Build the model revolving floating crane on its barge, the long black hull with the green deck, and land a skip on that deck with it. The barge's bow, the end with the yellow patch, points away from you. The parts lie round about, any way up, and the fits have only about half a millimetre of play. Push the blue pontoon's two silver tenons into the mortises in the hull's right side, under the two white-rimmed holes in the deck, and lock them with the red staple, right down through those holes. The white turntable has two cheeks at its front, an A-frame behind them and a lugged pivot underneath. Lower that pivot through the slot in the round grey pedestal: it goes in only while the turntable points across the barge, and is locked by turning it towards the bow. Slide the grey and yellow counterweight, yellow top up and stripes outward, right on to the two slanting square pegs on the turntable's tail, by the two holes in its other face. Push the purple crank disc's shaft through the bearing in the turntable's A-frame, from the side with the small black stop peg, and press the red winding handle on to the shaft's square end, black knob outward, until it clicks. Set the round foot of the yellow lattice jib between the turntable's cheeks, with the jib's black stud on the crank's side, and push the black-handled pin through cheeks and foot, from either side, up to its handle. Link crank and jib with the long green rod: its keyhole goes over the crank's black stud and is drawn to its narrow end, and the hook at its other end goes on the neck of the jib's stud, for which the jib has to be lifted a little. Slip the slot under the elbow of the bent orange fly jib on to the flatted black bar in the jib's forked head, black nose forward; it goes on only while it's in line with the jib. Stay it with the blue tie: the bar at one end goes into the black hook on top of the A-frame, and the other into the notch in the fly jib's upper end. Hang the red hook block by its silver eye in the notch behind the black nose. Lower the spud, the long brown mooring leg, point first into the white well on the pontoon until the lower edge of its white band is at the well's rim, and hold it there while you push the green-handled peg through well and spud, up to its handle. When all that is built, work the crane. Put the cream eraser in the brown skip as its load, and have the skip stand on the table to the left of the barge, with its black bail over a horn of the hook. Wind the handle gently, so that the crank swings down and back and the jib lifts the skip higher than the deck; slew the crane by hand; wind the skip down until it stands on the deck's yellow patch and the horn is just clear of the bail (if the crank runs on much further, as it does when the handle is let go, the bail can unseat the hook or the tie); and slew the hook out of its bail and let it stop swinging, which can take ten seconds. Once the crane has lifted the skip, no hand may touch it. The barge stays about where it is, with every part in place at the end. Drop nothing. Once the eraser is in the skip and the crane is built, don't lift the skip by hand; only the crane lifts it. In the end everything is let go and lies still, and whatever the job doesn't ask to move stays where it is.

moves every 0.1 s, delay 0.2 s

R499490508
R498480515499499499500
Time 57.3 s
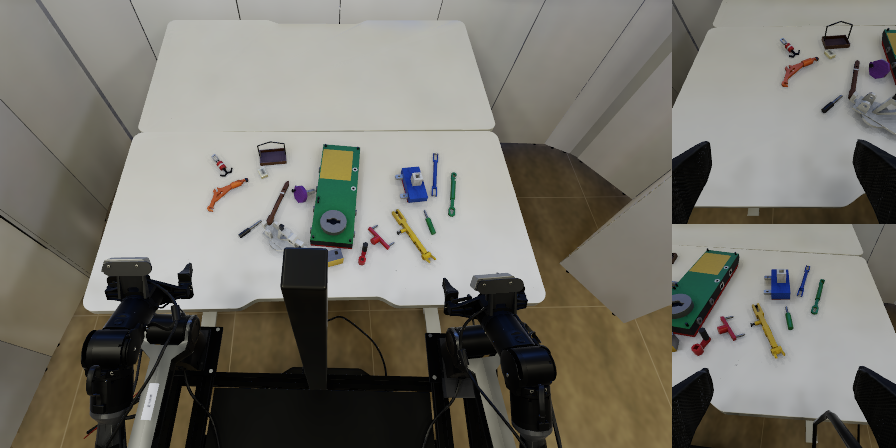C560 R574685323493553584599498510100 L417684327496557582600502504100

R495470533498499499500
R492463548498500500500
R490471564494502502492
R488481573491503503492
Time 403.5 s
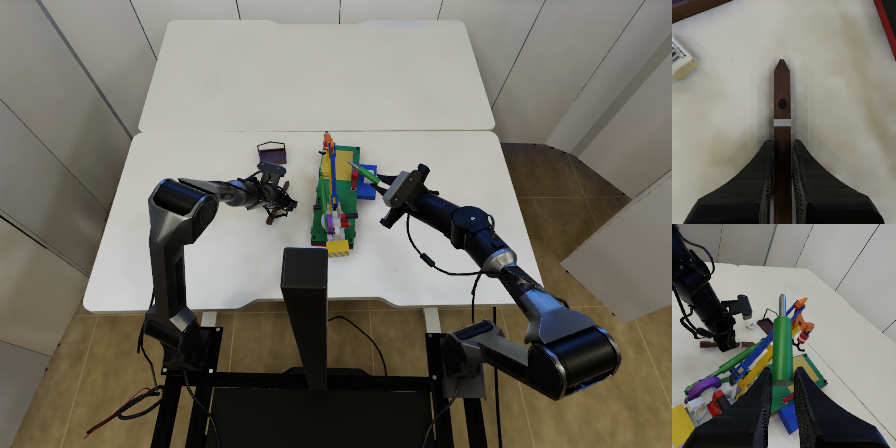C560 R525668371435533568557463573013 L464740406517586549595499470011

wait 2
R506507508499503497490 L501495499
R512514516498506493490 L501491499
R521525528497511487490 L502485499500500501490
R529532538497515483490 L501479500501498502490
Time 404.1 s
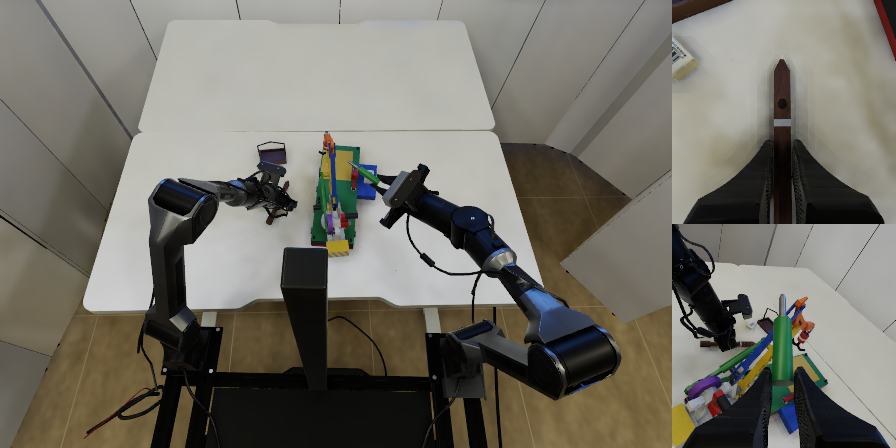C560 R525669372435535567557463574013 L464740406517586549595498470011

R538536548499519479490 L507471503503499501490
R544537553501520477490 L514465505505501499490
R547532558506521476490 L520452514511510501490
R549526561510520475490 L523442521517517505490
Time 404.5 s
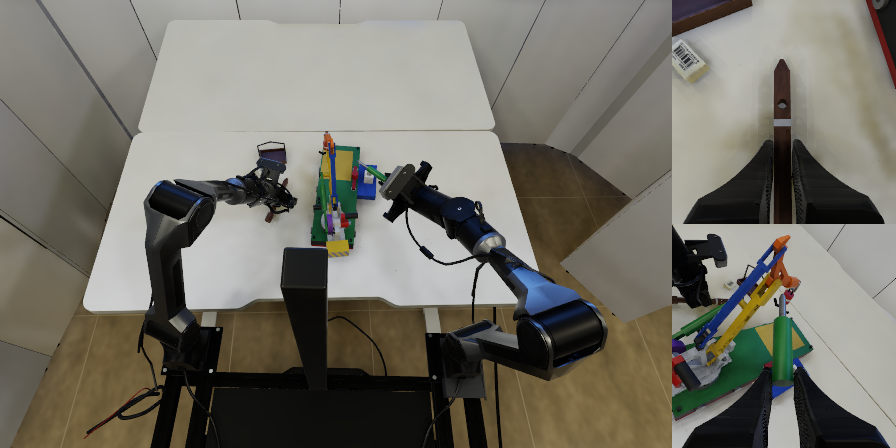C560 R535682384455550574559454567013 L465734407515585550596500471011

R544515562515517477490 L525432525523523509490
R531504547515511485490 L518450517517517507490
R526497551519507486490 L518446516519518509490
R515492557524501488490 L520436516522520511490
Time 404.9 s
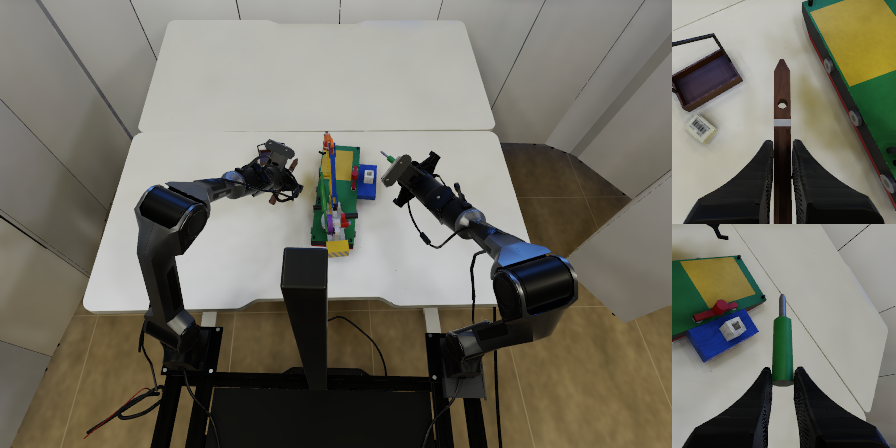C560 R547691400481553583556437554013 L471719413520577560590510457011

R509489564529496488490 L524422517527523514490
R494489557529487494490 L524413515530524515490
R482490548527480499490 L523411511530523516490
R474498533520473504490 L521411506530521518490
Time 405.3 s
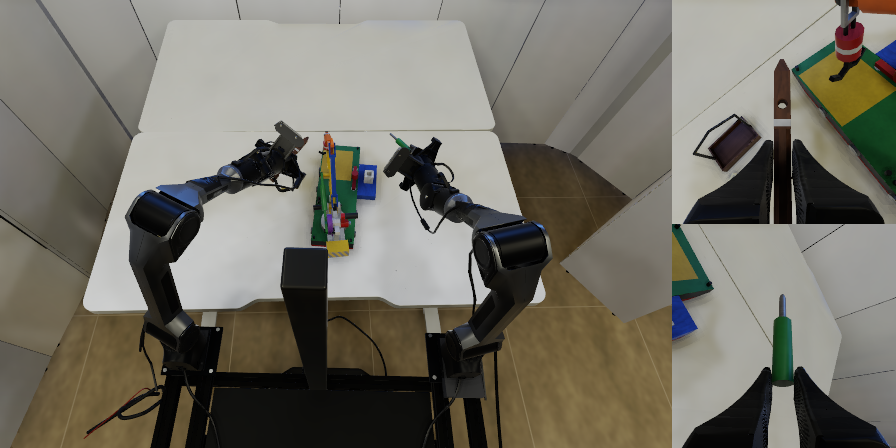C560 R553693420487534593544418536013 L477698419527563573574535443011

R471506521514468506490 L520411502531520519490
R478519507505465506490 L519415499530518520490
R485529497498464506490 L518418496530516522490
R502540488491468503490 L520430495528514525490
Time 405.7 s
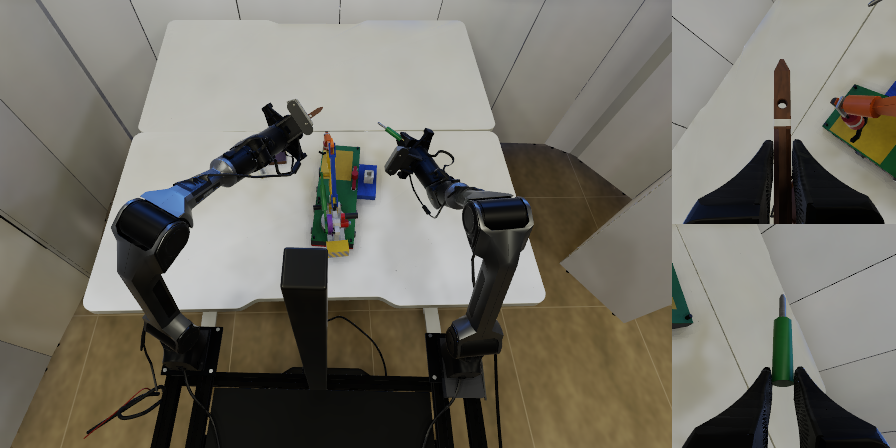C560 R547697429463520591537414534013 L482675421533546582554563443011

R516547483487471500490 L522440495526512528490
R527548481485478497490 L525458497522509532490
R532547481485482495490 L527473499519507534490
R522537480488486497490 L530488502516505536490
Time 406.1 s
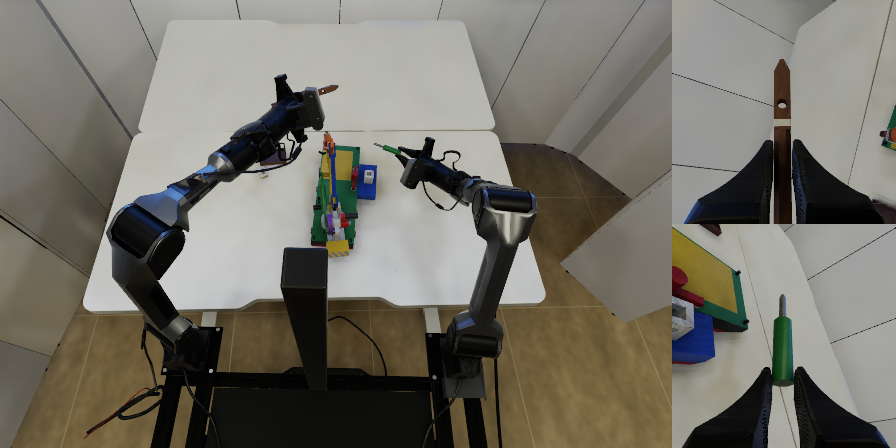C560 R550712427436528571524419553013 L489653421538529588524588460011

R511528480490487500490 L532499504514503537490
R501514485494491502490 L533502503514502537490
R496503490497494503490 L534502502514502537490
R495497494499496503490 L534501500514501537490
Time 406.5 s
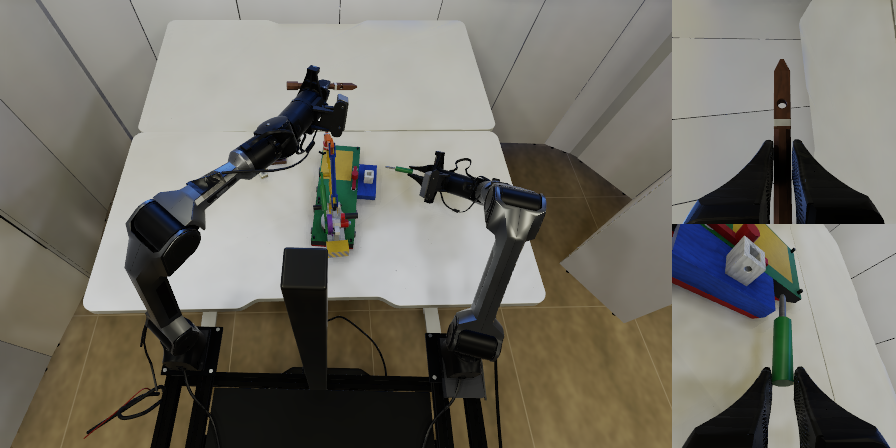C560 R559725422429540558513427567013 L500649421534526590485596478011

R495495496500497503490 L534501498514500537490
R495495496500497503490 L534502495514499537490
R495496496500497503490 L534503493514499538490
R496497497500497502490 L534506492513498538490
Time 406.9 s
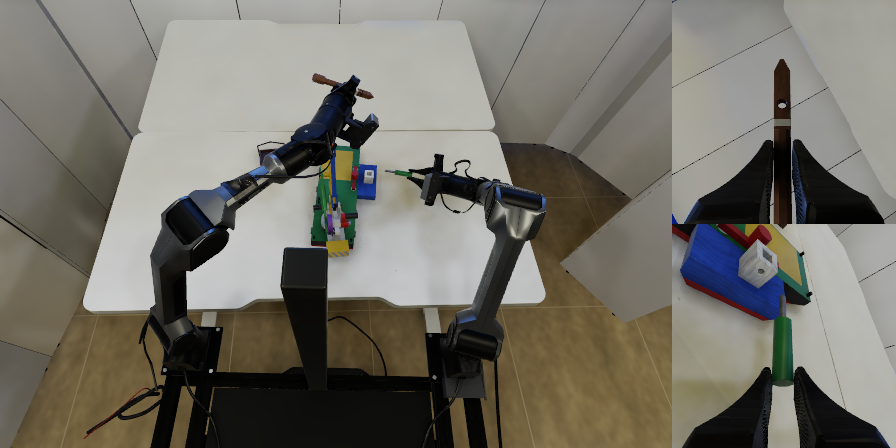C560 R558726421428541556512428568013 L512651421527523593447585494011

R498498498 L533510490512497538490
L531528494507497537490
L528544499503497536490
L522561505497497532490
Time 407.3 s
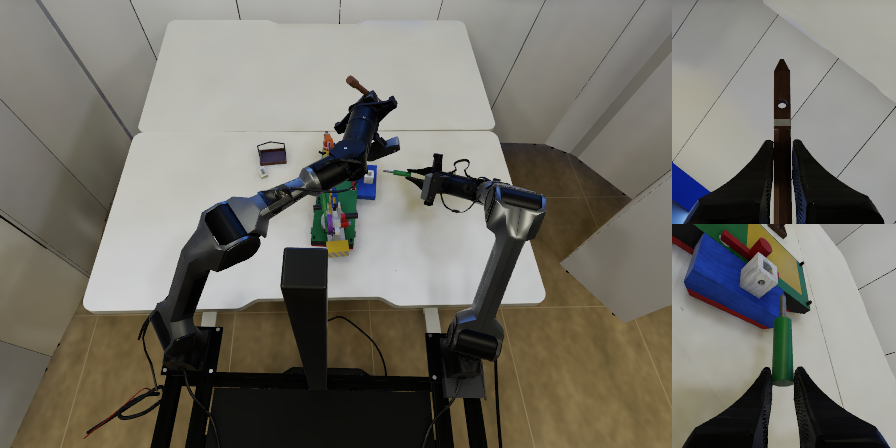C560 R557725420425539554512428568013 L525655419520519596418557506011

L516571507493496528490
L510576506490496524490
L507578503489497521490
L500567500489498519490
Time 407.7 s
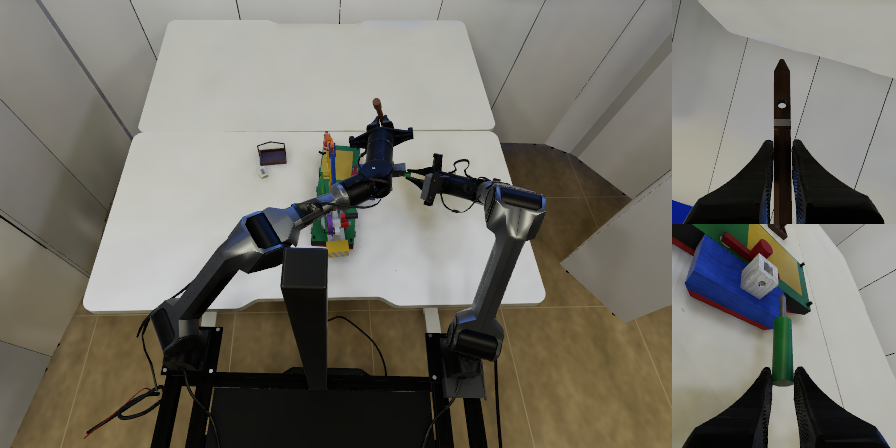C560 R557725420425539554511428568013 L532676420510525596403525503011

L494556499489500518490
L489537498487503513490
L486524499485506509490
L489519499487505504490
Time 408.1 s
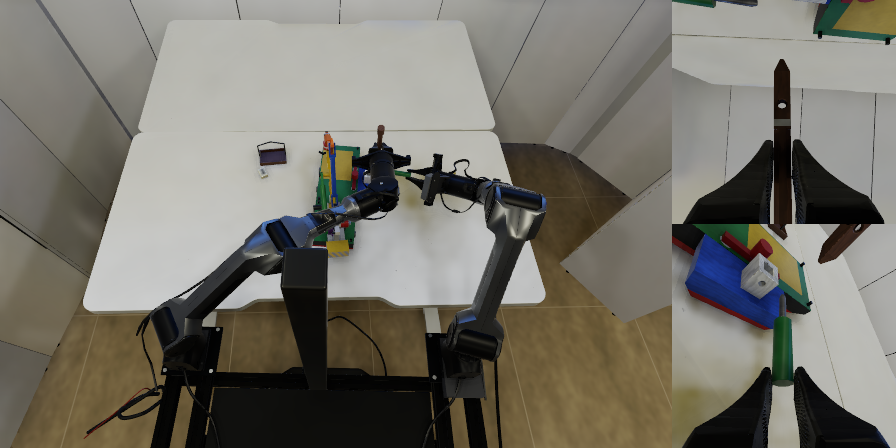C560 R557725420425539554511428569013 L533699420503538592400504501011

L494514501491505500490
L498506500496503499490
L501500498498502499490
L501495498
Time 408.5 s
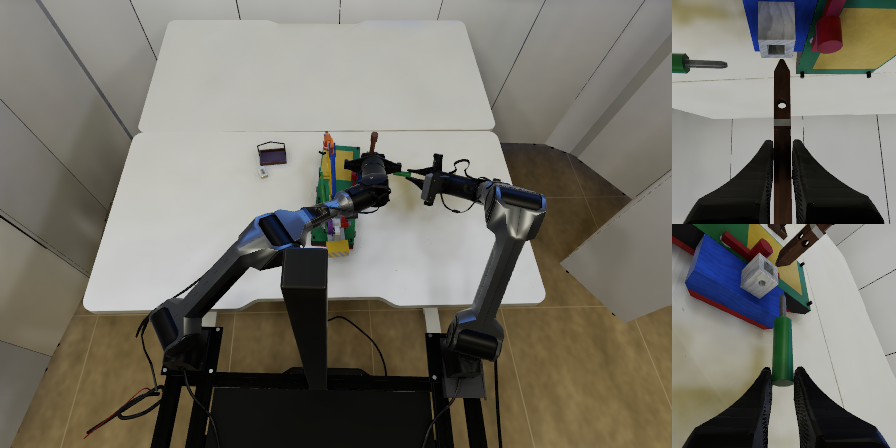C560 R557725420425539554512428569013 L528708421504551586400498505011

L501493499
L501492499
L500492499
L500492500
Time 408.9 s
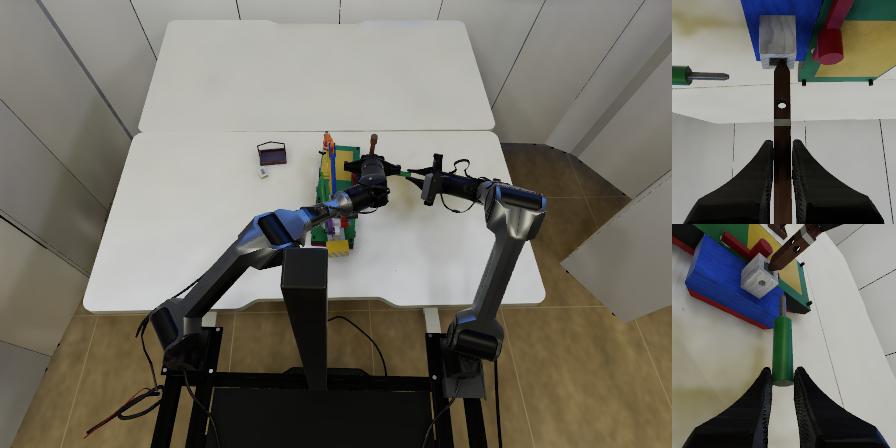C560 R557725420425539554512428568013 L529709420504552585400499506011

L500494500
hold
hold
hold
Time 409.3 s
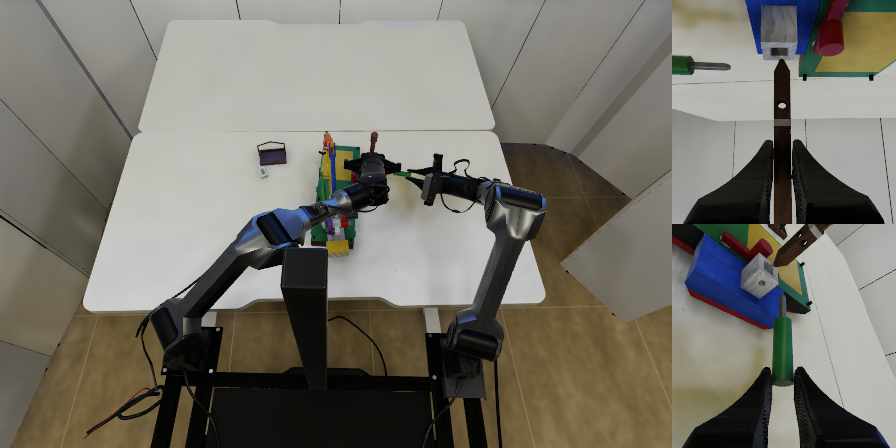C560 R557725420425539554512428568013 L529707420505552585400500506011

L502502498
L503505497
L503506497
L503507498
L502508498
L502509498
L502510498
L502511499
